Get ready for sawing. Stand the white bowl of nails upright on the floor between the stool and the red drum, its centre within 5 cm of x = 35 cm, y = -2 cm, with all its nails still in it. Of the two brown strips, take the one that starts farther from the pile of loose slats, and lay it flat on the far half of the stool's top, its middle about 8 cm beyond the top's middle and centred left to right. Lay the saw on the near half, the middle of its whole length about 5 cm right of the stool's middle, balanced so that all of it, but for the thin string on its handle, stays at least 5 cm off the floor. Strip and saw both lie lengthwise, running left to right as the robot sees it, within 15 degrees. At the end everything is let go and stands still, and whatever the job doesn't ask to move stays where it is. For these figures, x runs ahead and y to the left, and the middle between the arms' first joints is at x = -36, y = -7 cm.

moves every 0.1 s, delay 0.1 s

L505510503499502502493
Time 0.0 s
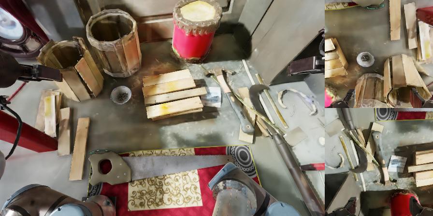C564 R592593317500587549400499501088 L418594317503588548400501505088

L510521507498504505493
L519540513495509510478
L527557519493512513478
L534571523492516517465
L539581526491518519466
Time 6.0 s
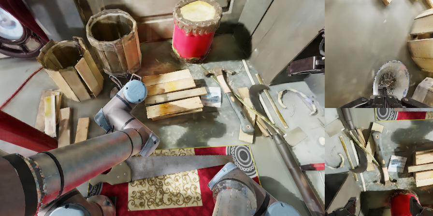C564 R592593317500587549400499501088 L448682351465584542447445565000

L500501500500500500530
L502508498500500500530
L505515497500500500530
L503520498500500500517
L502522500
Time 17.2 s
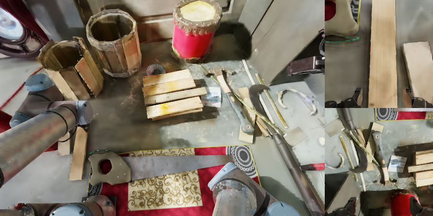C564 R592593317500587549400499501088 L397690310502598479400500492069

L500519500
L500512500
L500506500500501500460
L500502500500501500460
L500500500500500500460
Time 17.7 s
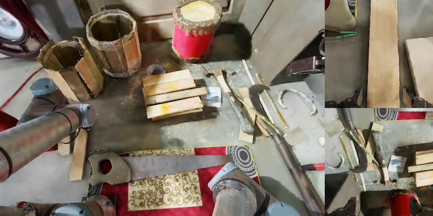C564 R592593317500587549400499501088 L397696310502598479400500492069

hold
L500498500500500500460
L500497500500500500460
L500487500500500500460
L500477501500500500460
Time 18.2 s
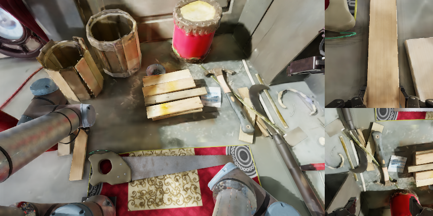C564 R592593317500587549400499501088 L397695309502598478400500493055

L500470501
L500467501
L500474501
L500482501
L500489501
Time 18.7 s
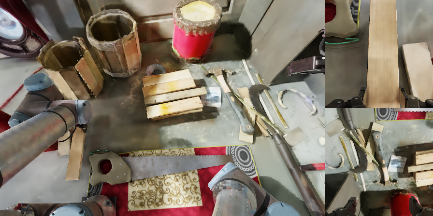C564 R592593317500587549400499501088 L397687309502598478400500493055

L500494501
L500497501
hold
hold
hold
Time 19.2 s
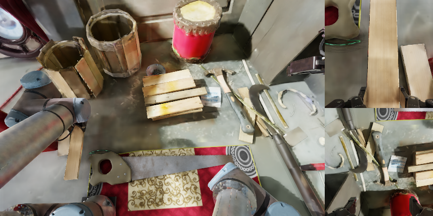C564 R592593317500587549400499501088 L397685310502598479400500493055

hold
hold
hold
hold
hold
hold
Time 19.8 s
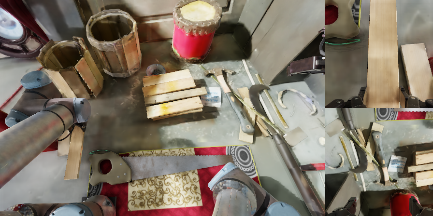C564 R592593317500587549400499501088 L397686310502598479400500493055

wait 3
L510492503500495500490
L520484505500490500490
L540469511500480500490
L557456517501473500490
L572448522501466500490
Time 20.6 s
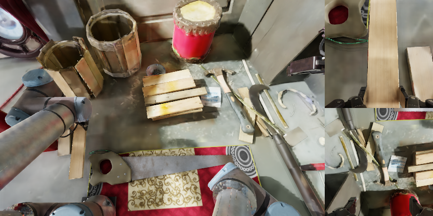C564 R592593317500587549400499501088 L401683311504598478401500485055

L582443527501461500490
L588443532500458500490
L592444536500456500490
L594448541500456500490
L595453545500456500490
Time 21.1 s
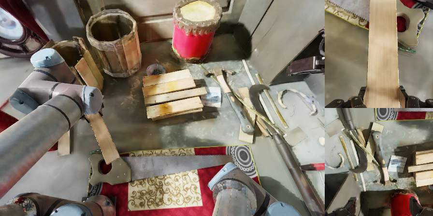C564 R592593317500587549400499501088 L425667319511598482415500447055

L595460551500456500490
L595468556500457500490
L594477563500458500490
L592485568500460500490
L590494573500462500490
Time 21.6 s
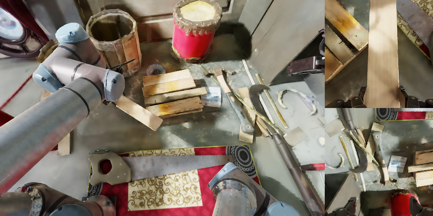C564 R592593317500587549400499501088 L455655338518598490451500413055

L588500576500463500490
L586504577500464500490
L585506577500465500490
L575511569501469500490
L566515561501472500490
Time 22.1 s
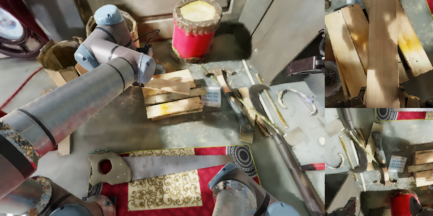C564 R592593317500587549400499501088 L478656358520598496484499401055

L549525545501480500490
L534534532500486499490
L521535519500492499490
L512534511500496500490
L506529506
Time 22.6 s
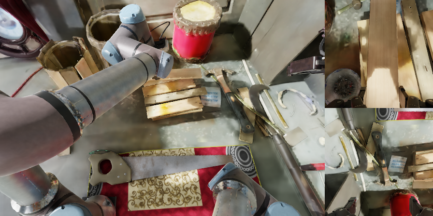C564 R592593317500587549400499501088 L492665372521598501505500400055

L503525502
L502518501
L501511500
L501506500
L501503500
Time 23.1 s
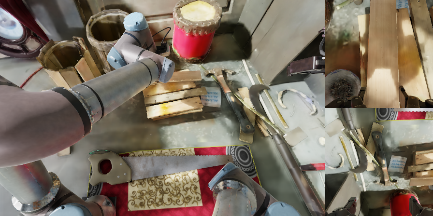C564 R592593317500587549400499501088 L493670372520598501505500400055

hold
hold
hold
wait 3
L500500500500500499520
L500500500500500499520
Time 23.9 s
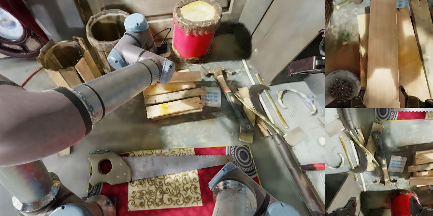C564 R592593317500587549400499501088 L493671372520598501505500400055

L500500500500500500520
L499500500500500500520
L499486500500500500517
L499472500
R494509496498495499500 L489460485500506499500
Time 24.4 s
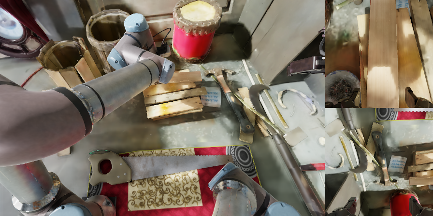C564 R592593317500587549400499501088 L493671372521598501505500400075

R488518491497490499500 L480452471500512498500
R477536482493481497500 L467467449499520497495
R467551475491474496500 L455485432499527496495
R458564469489466494500 L448501420499531495492
R452572464487462493500 L444511413499534495492
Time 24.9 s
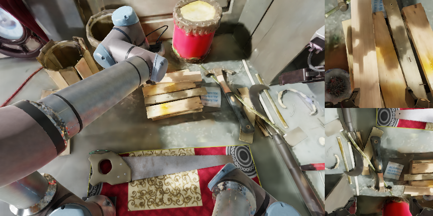C564 R587602312494590543401502484088 L485661359523597496487499401071

R449576461486458492500 L441516409498535495494
R447578459486457492500 L441517408498536495495
R446578458486456491500 L440516407498536495495
R445578458486455490500 L439514406497536495500
R445576458487455489500 L439511406497536495500
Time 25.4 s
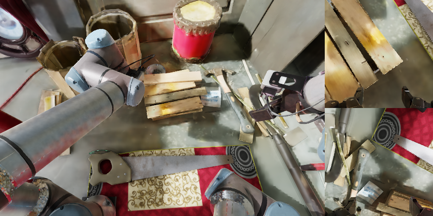C564 R573622302487595528415504447088 L469665335524596486455499411065

R445573458488455488500 L439509405497535495500
R445570459489455488500 L438506405497535495500
R445568459490455487500 L438504405496535496500
R445564460491455486500 L438501405496535496500
R445560460492455485500 L438499405496534497500
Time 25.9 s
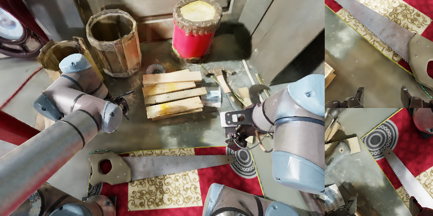C564 R556644289491599510450504414088 L450667306522594475426499433063

R444560461494455484500 L438499405496534497500
R444561461494455484500 L438499405495534497500
R450565466496460486500 L443511413496532497500
R457569470496465488500 L447523420496529498500
R470563478497476491500 L461531441497521498500
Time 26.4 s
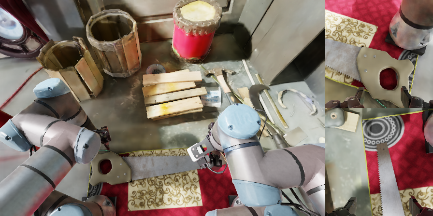C564 R539663278504600502494502400088 L432668278514592464407500463063

R480555485498484494500 L473537460498514499500
R489539490499491496500 L484529477499508499500
R494525494500495498500 L492520488500504500500
R498514497 L496511494
R499507499 L498506497
